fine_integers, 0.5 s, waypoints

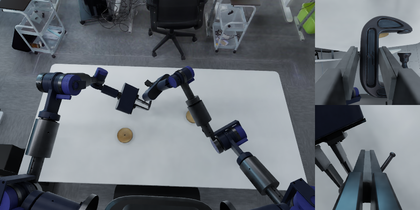R 599 84 200, 30 41 -86, 81 -59 0, 0. L 548 88 111, -13 -87 -48, 97 -20 11, 23. Camera 17 15 1236, 44 1 -90, 5 -100 1
59949,8449,20025,-25141,-12790,-6872,0,54824,8773,11139,17655,13444,-9475,2266

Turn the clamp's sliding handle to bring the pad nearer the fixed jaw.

60393,8071,20086,-25171,-12832,-6896,0,54825,8786,11124,17662,13447,-9480,0
